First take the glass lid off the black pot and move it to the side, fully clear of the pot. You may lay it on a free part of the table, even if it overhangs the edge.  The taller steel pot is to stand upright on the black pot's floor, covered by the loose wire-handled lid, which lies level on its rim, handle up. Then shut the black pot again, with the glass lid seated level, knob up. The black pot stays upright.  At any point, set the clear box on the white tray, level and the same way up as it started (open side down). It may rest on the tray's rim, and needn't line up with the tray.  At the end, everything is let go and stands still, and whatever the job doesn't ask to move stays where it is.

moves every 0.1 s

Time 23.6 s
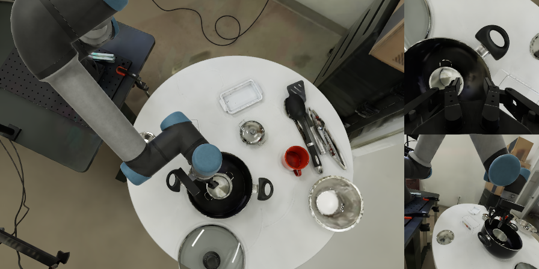C577 R494758275492600495434498575044

R437499539495504504500
R438500539495505504500
R437500539496505504500
R438500539496504504500
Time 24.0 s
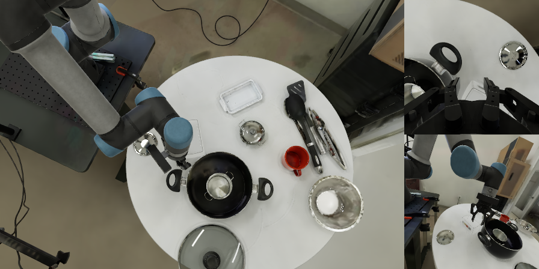C577 R473759288487599492438499578044

R438504538496504504500
R439509538495504504500
R444521535495504505500
R449531532495504505500
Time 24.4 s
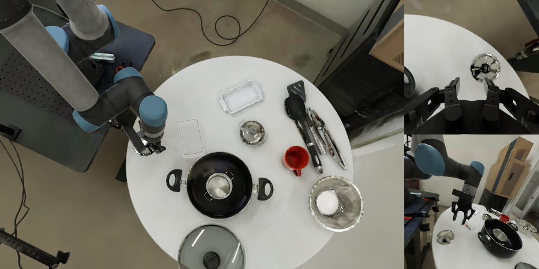C577 R449765303480597487442499581044

R465539521497503503500
R477542514
R491534504
R495526503
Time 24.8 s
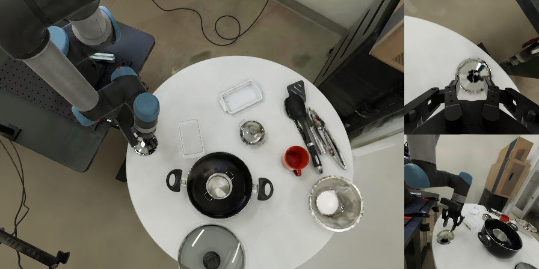C577 R441778307478597485444500583044

R498512500
R499506500
hold
hold
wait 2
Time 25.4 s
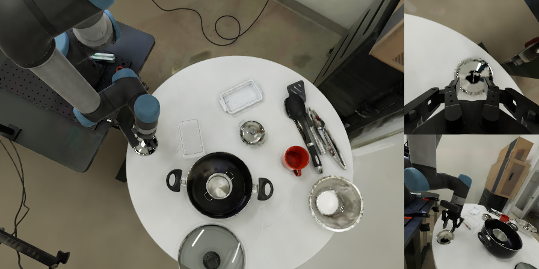C577 R441780307478597485444500583044

R497509501500503500474
R496518501500507500474
R496521501500507500476
R498517501500504500492
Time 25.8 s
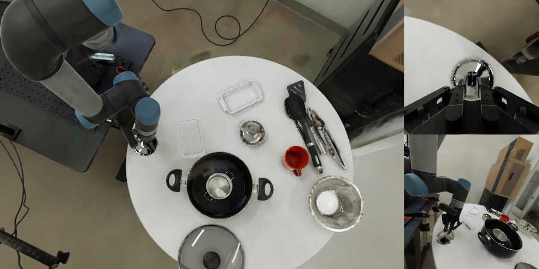C577 R440786308477597487449500586018

R499513500
R499513500
R499508500
R500504500
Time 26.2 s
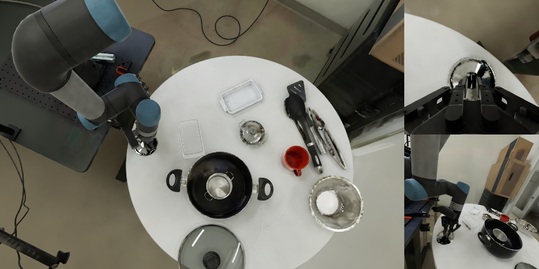C577 R440790308477597487449500586018

hold
hold
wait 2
R500500500500500500482
R501499499500500500482
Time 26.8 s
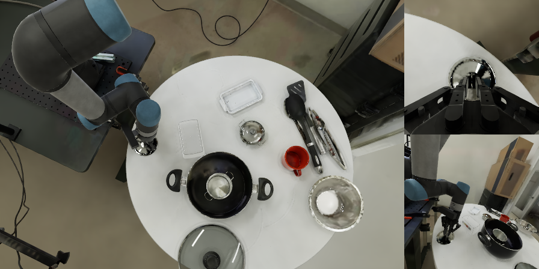C577 R440790308477597487449500586009

R501498499500500500484
R500498500
R500486500
R501476500
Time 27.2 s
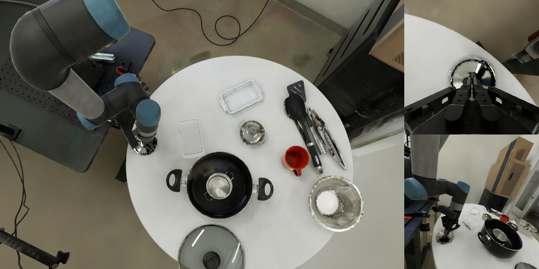C577 R439788308477596487449499586003

R501470498
R501473498
R501483499
R501491499
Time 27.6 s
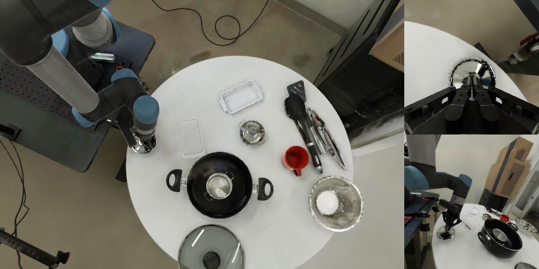C577 R440780308477597487449499586003

R501498500
R500498500
R500498500
R500498499
R501498499
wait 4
R501490499
R501480499
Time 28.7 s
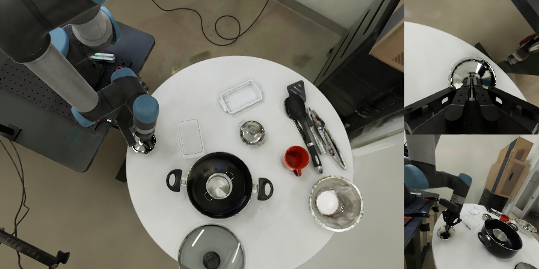C577 R440779308477597487449500586003

R507462496
R512453493
R528449482
R539453475
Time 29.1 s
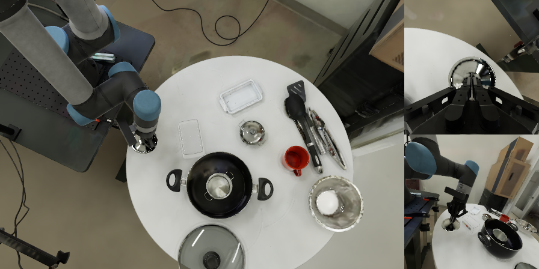C577 R446762304477597487449500586003

R553466467
R558477465
R563491463
R563498463
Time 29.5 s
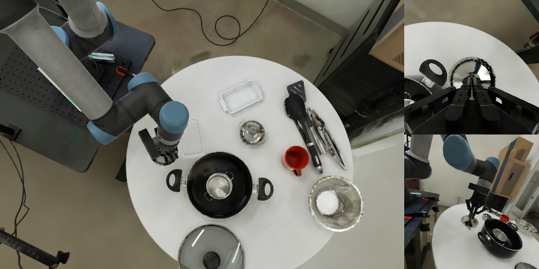C577 R467753292478597486449501586003

R563503463
R562503463
R562504463
R562506463
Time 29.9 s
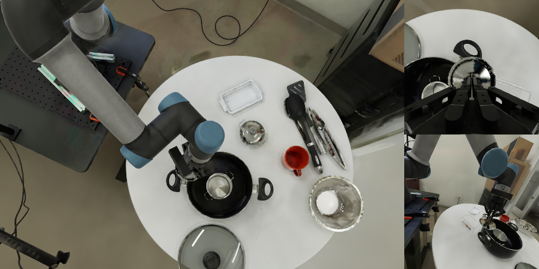C577 R490753279478597486449501586003

R562510464
R560513465
R549520472
R539525478
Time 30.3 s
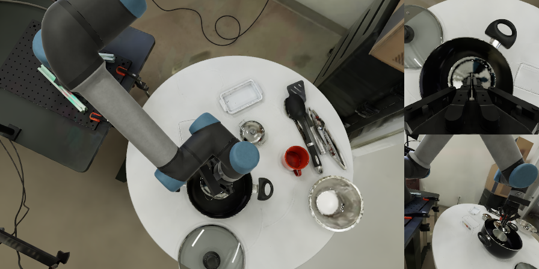C577 R510756267478597486449501586003

R520534490
R510539496
R500537502
R500532502
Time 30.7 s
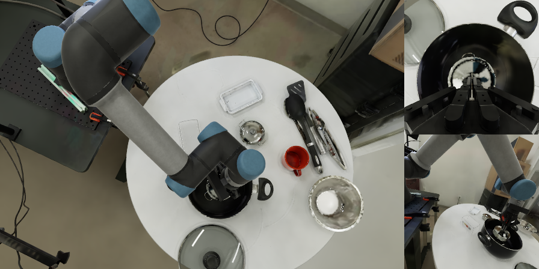C577 R515765265478597486449501586003

R499524502
R499522502
R499515502
R499511503
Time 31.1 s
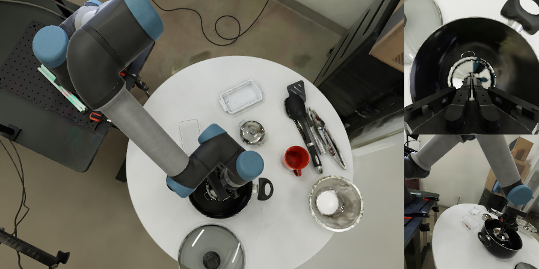C577 R515770264478597486449501586003

R499508503
R499508503
R498508502
R499505502
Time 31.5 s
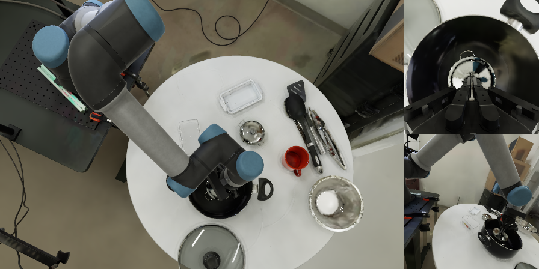C577 R514771265478597487449500586003

R499503501
hold
hold
hold
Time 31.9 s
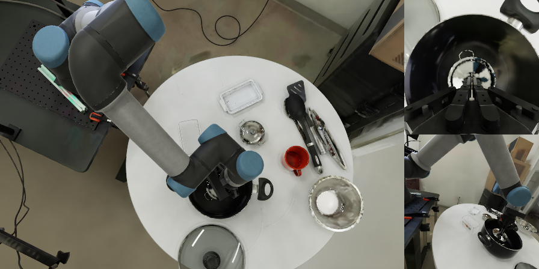C577 R514772265477597487449500586003

R500500500500500500521
R500499500500500500521
R500499500500500500520
R500499500500500500507
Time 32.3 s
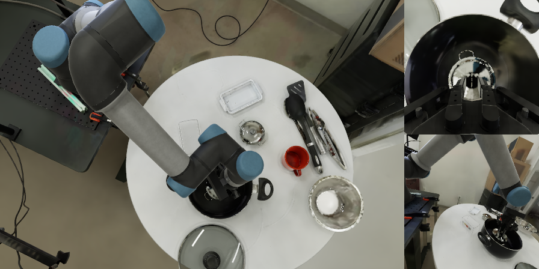C577 R514772265477597487449500586023

hold
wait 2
R499489501
R499480502
R494469511501493499540
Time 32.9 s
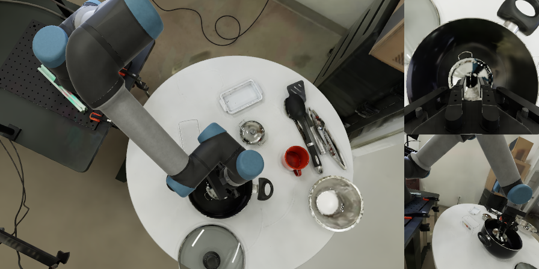C577 R514769266477596487449499586024

R490465519502486498540
R482467533504472495540
R479473541505463493540
R472483552506457493533
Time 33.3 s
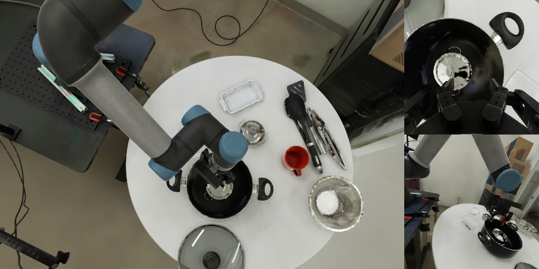C577 R506760278486598487422498563071

R470488557506458493520
R467496560507459495507
R468500559508458496500
R472509551509457498500
